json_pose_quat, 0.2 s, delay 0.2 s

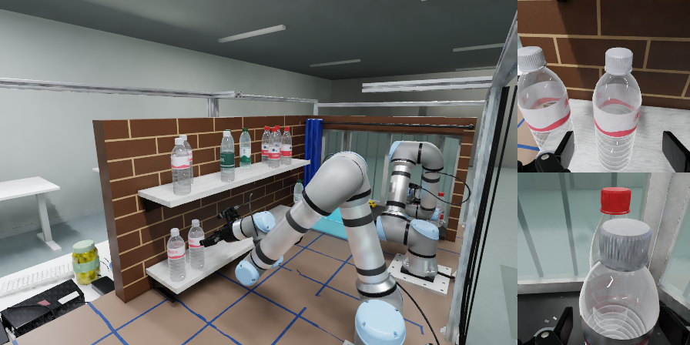R 148 -999 167, -6 -90 -43, -100 6 0, 87. L 678 364 259, 89 13 -43, 15 -99 0, 88. Camera -125 1032 774, 61 -76 -22, -78 -62 0
{"right": {"position": [0.148, -0.999, 0.167], "rotation": [0.391, 0.579, -0.616, 0.364], "gripper": 0.087}, "left": {"position": [0.678, 0.364, 0.259], "rotation": [0.040, -0.842, -0.062, -0.534], "gripper": 0.088}}

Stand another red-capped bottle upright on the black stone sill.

{"right": {"position": [0.153, -0.929, 0.214], "rotation": [0.391, 0.578, -0.616, 0.365]}, "left": {"position": [0.678, 0.364, 0.260]}}
